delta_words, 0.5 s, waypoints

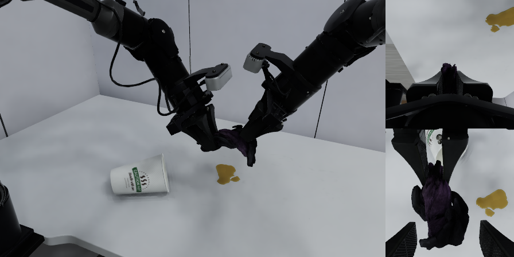R 105 281 500, -55 80 21, 38 2 92, 58. L 36 322 511, 51 83 -23, 38 3 92, 17. Camera 488, 0 50 87, 100 0 0

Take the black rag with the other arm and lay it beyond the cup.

R left 1 up 1 near 2 ccw 1 open 8 L right 3 up 8 ccw 1 tipright 2 close 17
